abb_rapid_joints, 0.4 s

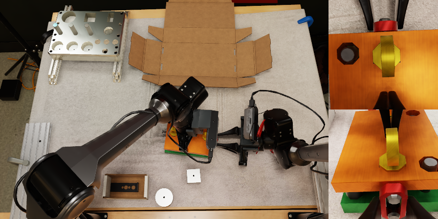R joints 16 103 -20 -35 -59 -38, 239 -77 29, 13 93 -35, 99 -14 0, 22. L joints -42 101 -69 55 12 54, 251 2 70, -4 -25 -97, -99 14 0, 0. Camera 11 33 853, 37 6 -93, 0 -100 -7
T_ROB_R: MoveAbsJ [15.9,103.0,-19.5,-35.1,-58.8,-38.4], vmax, fine, tool0;
T_ROB_R: g_MoveTo 21.9;
T_ROB_L: MoveAbsJ [-42.3,101.3,-69.1,55.0,12.3,53.7], vmax, fine, tool0;
T_ROB_L: g_MoveTo 0.0;

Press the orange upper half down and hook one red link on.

T_ROB_R: MoveAbsJ [15.9,101.9,-19.3,-34.1,-58.2,-38.1], vmax, fine, tool0;
T_ROB_R: g_MoveTo 36.4;
T_ROB_L: MoveAbsJ [-42.1,100.3,-70.3,57.3,12.7,53.8], vmax, fine, tool0;
